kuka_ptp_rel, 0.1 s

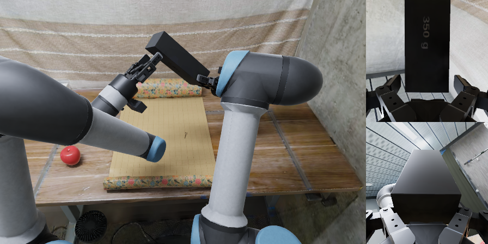R joints -199 -49 76 18 -43 -186, 516 -97 372, -22 85 48, 78 45 -43, 74. L joints -212 -74 126 -258 -103 145, 494 31 465, 62 -66 41, 78 46 -44, 85. Camera -203 -12 817, 74 -5 -67, -7 -100 0

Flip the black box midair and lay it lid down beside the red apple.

R: GRIP(51.0)
L: PTP_REL {A1 0.10, A2 -0.06, A3 0.29, A4 -0.24, A5 -0.09, A6 -0.04}
L: GRIP(85.0)
